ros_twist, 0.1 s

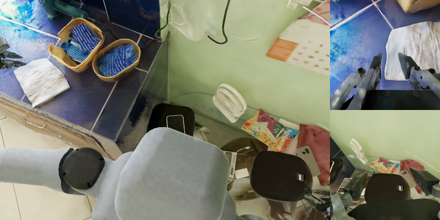R 299 -463 -23, 76 30 -57, 37 -93 1, 88. L 281 715 54, 46 -27 -85, -55 -84 -3, 32. Camera -20 -6 1077, 31 13 -94, 39 -92 0

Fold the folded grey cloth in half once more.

right_twist: {linear: {x: 0.000, y: 0.000, z: 0.000}, angular: {x: 0.00, y: 0.00, z: 0.00}}
right_gripper: {position: 0.088}
left_twist: {linear: {x: 0.021, y: -0.007, z: -0.070}, angular: {x: -0.01, y: 0.06, z: -0.04}}
left_gripper: {position: 0.032}
